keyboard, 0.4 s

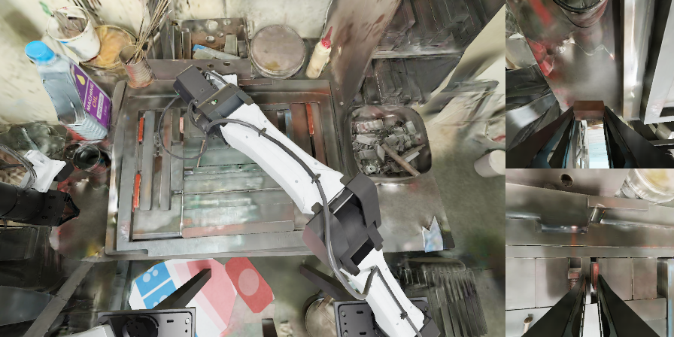R -41 568 283, 9 88 46, 99 -14 8, 18. L -411 550 49, 2 100 -4, 99 -2 -12, 41. Camera 605, 1 97 26, 100 -1 0

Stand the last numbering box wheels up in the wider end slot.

R> a3 r45 i1 j1 x1 L> d85 r36 w23 i1 q18 l17 x41
